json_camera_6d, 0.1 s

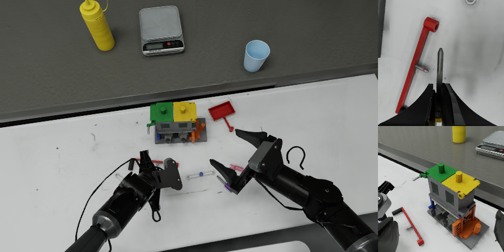R 93 54 586, -73 -41 55, 65 -67 36, 91. L -98 148 718, 5 7 100, 22 97 -8, 4. Camera 794, 0 -38 -92
{"right": {"position": [0.093, 0.054, 0.586], "rotation": [-0.219, -0.620, -0.754, 0.647, -0.670, 0.363], "gripper": 0.091}, "left": {"position": [-0.098, 0.148, 0.718], "rotation": [0.974, -0.225, -0.033, 0.222, 0.972, -0.076], "gripper": 0.004}}

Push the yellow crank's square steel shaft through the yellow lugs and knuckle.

{"right": {"position": [0.072, 0.062, 0.576], "rotation": [-0.047, -0.719, -0.693, 0.651, -0.549, 0.524], "gripper": 0.079}, "left": {"position": [-0.093, 0.134, 0.697], "rotation": [0.912, -0.389, -0.130, 0.372, 0.918, -0.140], "gripper": 0.000}}
